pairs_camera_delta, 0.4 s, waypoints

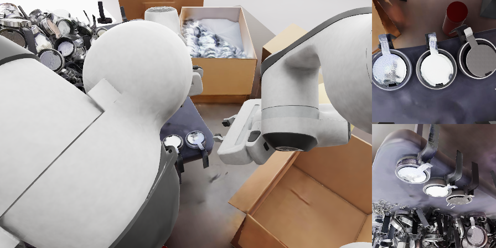R 98 16 640, -71 6 70, -48 69 -55, 44. L -50 -59 746, 3 72 69, -98 15 -11, 55. Camera 696, -1 -62 -78

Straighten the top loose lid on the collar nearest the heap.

R: position x=+0 y=+0 z=+0 grip=+1 | L: position x=-5 y=+23 z=-13 rotation rx=+1.2 ry=+14.4 rz=+16.9 grip=-17
